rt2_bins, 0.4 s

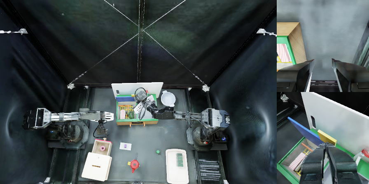R 205 23 274, 68 56 -48, 65 -76 3, 0. L 113 236 150, 25 1 -97, -4 100 0, 32. Camera -219 17 1239, 44 -1 -90, 1 -100 2

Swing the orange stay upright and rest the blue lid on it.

0 128 128 128 128 129 127 255 138 101 128 128 128 128 133
